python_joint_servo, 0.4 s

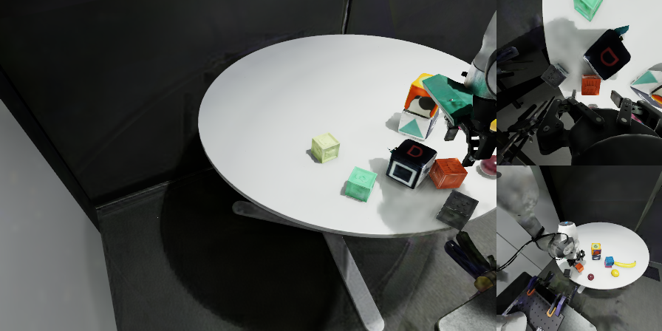R joints -11 31 1 -140 -7 170 111, 450 -69 99, -3 0 -100, 91 -40 -2, 83. Camera 149 559 649, 65 -25 -72, -43 -90 -7
arm.servo_j([-0.194, 0.534, 0.023, -2.451, -0.120, 2.961, 1.942])
arm.gripper.move(0.083)

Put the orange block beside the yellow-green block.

arm.servo_j([-0.202, 0.592, 0.019, -2.441, -0.124, 3.033, 1.933])
arm.gripper.move(0.082)
